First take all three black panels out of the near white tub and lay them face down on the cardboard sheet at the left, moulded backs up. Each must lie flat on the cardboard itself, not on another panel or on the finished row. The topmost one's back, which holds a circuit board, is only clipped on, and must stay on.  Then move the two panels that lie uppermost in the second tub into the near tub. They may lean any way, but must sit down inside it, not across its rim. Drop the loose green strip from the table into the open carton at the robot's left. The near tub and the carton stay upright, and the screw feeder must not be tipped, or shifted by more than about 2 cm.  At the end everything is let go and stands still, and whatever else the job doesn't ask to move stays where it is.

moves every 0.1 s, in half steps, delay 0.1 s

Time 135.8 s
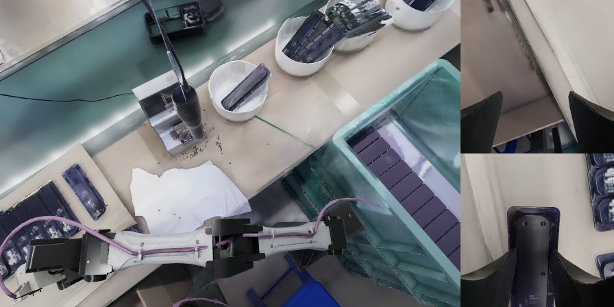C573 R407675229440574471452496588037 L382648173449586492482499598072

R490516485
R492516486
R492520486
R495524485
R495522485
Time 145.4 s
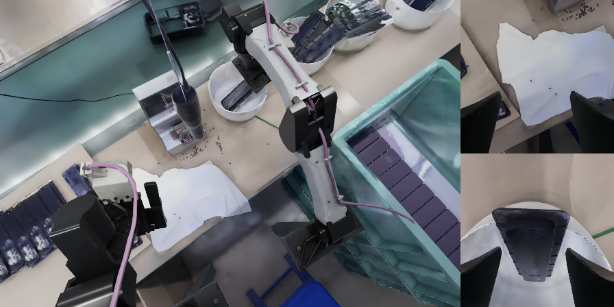C573 R519672359531593519553499415071 L451640266491572568599499514076

R494514499
R495514497
R494514499
R495514497
R495514497
R497508498
R497506498
R498504499
hold
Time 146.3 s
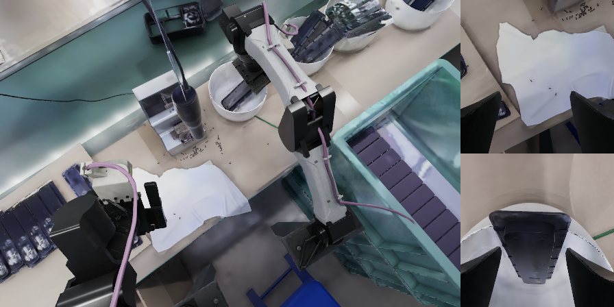C573 R519674359532593518553498415071 L451640266491572568599499514076

hold
hold
R500502500498500499474
R500502500498500499474
R499498502500500500485
R498496503500500500490
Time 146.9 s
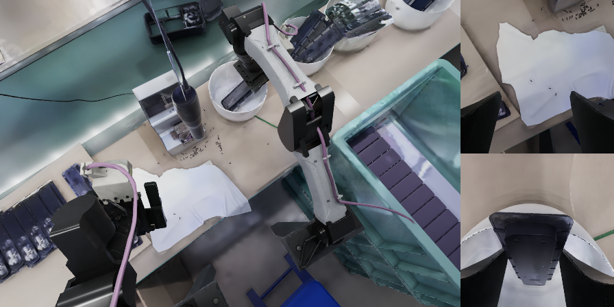C573 R519674359532593518553498415056 L451640266491572568599499514076

R499498502500500500490
R498498503502500501490
hold
hold
R502486501
R503474502503500502490
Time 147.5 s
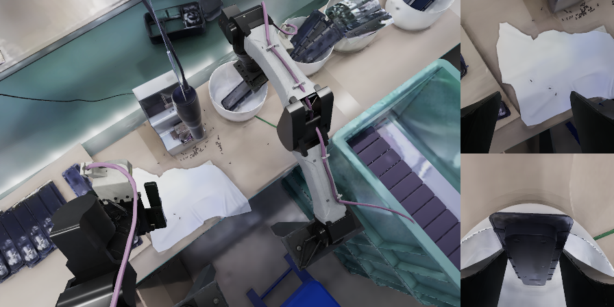C573 R519674359532593517553497415056 L451640266491572568599499514076

R504456505509500505490
R504440505510500506490
R507412497516500507490
R508380498525498513490
R513352487527496516490
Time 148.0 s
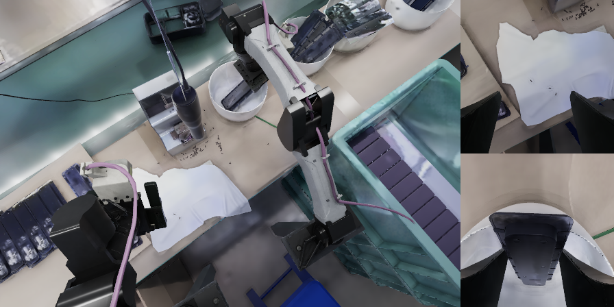C573 R519671359531593519553500415056 L451640266491572568599499514076

R515336479528492519490
R517354459523488521490
R517378445517486519490
R512414409502476524490 L509496505500506500500
R505440386493466531490 L518492509498512499500
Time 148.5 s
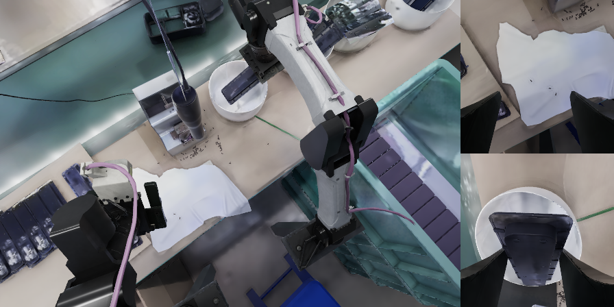C573 R521649353522592533555516418056 L452640266491572568599499514076

R499466362486458536490 L541482522496530500500
R491480350483454541490 L559470533494546499500
R488494356488458539490 L589464553499560502500
R484502367496464537490 L611468564505568503500
R486502391501472533490 L624484562521568508500
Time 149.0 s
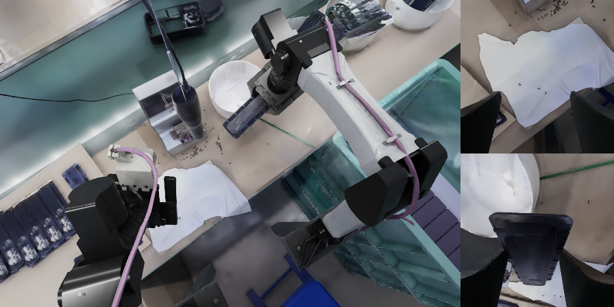C573 R523650326496596527568523430056 L465638272509575565599500486076

R486500410501476529490 L625496560535564512500
R483496434501480522490 L630514552540560515500
R482494448500482519490 L634536538535556516500
R481490461502484515490 L620538532532550517500
R484486467503486514490 L605538530527544516500
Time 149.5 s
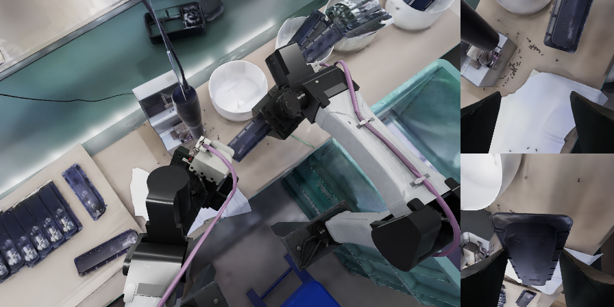C573 R523653316486595527570529435056 L494639285535554577584519449076

R484484472503488514490 L572534524519530516500
R485482475503488514490 L546536516509520512500
R487482476503490511490 L520526510504510509500
R488482481503490511490 L506518506499504506500
R488482481504490509490 L501516503
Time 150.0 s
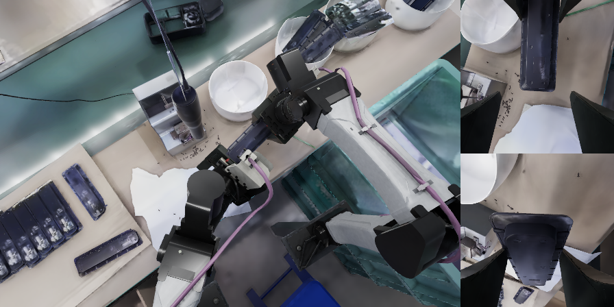C573 R522654314484595527571530436056 L504642289543548577574530440076

R488482481504490509490 L501512503
R489480484504492509490 L501512503
R489482487502492508490 L501512503
R493490491501496505490 L501510503
R496498495
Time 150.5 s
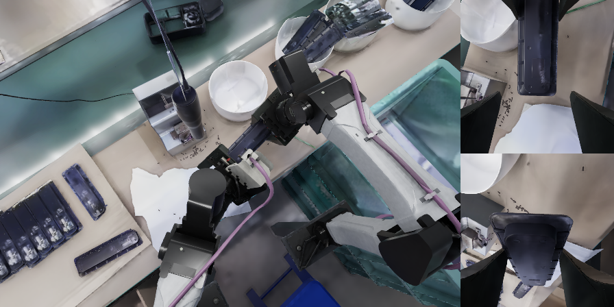C573 R521651312479594528572534439056 L504643289543549576573530439076

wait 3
L500496500
L500496500
L500494500
L501494503
L501494503
L501494503
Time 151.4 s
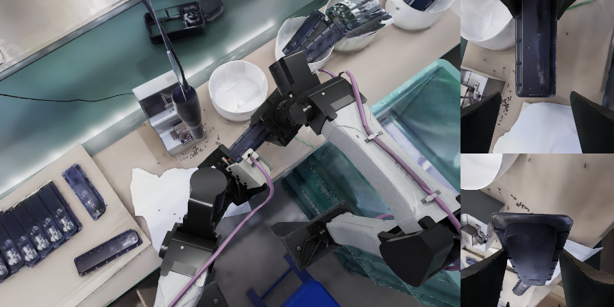C573 R521651312479594527572534439056 L504644289542550575573530439076

L503504511503500502500
L507514520504500505500
L507524527503498507500
L506534529502498508500
L502530524
L500526519
L497522512
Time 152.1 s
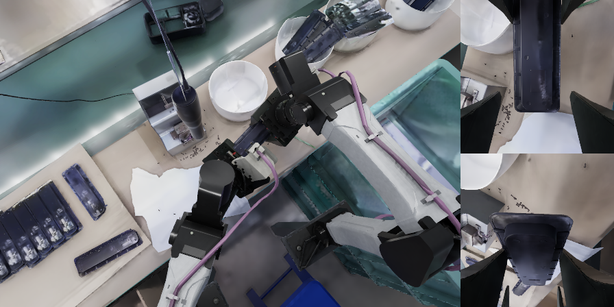C573 R521651312479594527572534439056 L506649294540550576572533440076

L498522508
L497522505
L496522502
L496522502
L495522501
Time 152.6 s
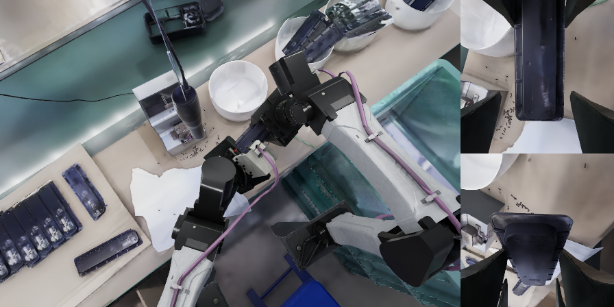C573 R521651312479594527572534439056 L506650296540550577572534440076

L496522500
L495520497
L493518496
L493518496
L493518496
L493518496
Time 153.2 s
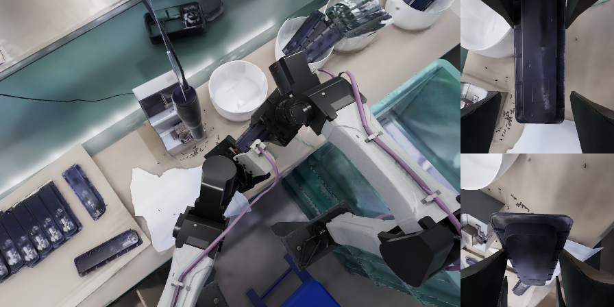C573 R521651312479594527572534439056 L506651297540549577572535440076

L496518495
L498514496
L499506497
hold
hold
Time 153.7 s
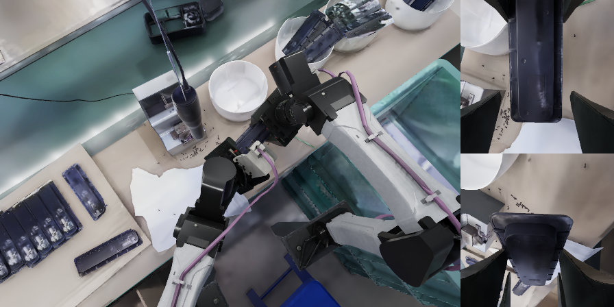C573 R521651312479594527572534439056 L506653296540551576572534439076

hold
hold
L500498500501500498468
L500498500501500498468
L498500499500500500480
L498500499498500499489
